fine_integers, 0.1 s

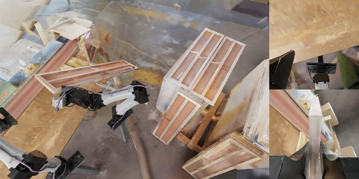R 275 -58 310, 94 35 2, 17 -50 85, 19. L 278 272 309, 50 0 -87, 1 -100 0, 87. Camera -335 -32 1060, 35 -36 -86, -72 -69 0
27539,-5823,31037,14963,12162,18604,1856,27786,27174,30930,-30359,-81,-8055,8700

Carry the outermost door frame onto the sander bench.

26692,-67,28227,13409,13817,19359,0,27775,27173,30947,-30359,-81,-8062,8700
